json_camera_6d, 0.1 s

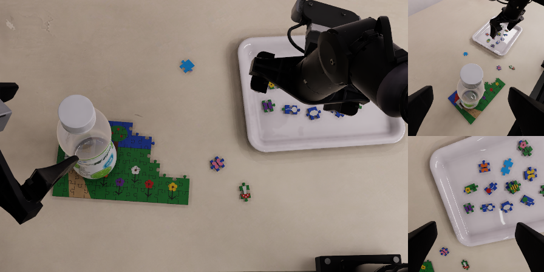R 132 -64 808, -14 15 98, 96 25 10, 100. L -178 -8 584, 51 -29 81, 66 74 -15, 100. Camera 836, 9 -27 -96
{"right": {"position": [0.132, -0.064, 0.808], "rotation": [0.226, -0.958, 0.176, 0.964, 0.246, 0.103], "gripper": 0.100}, "left": {"position": [-0.178, -0.008, 0.584], "rotation": [0.556, -0.607, -0.567, 0.656, 0.740, -0.149], "gripper": 0.100}}

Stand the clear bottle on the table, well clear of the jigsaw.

{"right": {"position": [0.125, -0.060, 0.823], "rotation": [0.230, -0.944, 0.235, 0.966, 0.251, 0.062], "gripper": 0.100}, "left": {"position": [-0.177, -0.007, 0.583], "rotation": [0.557, -0.608, -0.565, 0.655, 0.740, -0.151], "gripper": 0.100}}
